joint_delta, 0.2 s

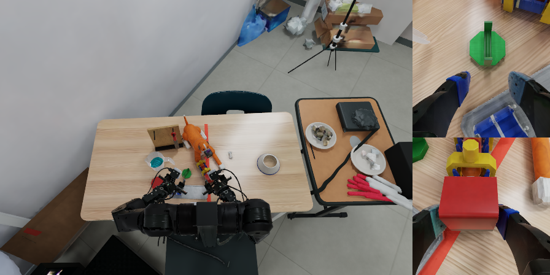R joints -5 10 -33 74 7 -2 -13, 269 -18 32, 66 38 -65, 50 -87 0, 46. L joints -13 -51 64 83 -46 5 3, 268 141 50, 60 -39 -70, -55 -83 -1, 39. Camera -122 -6 1276, 46 1 -89, -2 -100 -1

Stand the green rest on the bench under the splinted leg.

R501501501503502503504454 L487531503463507492501485
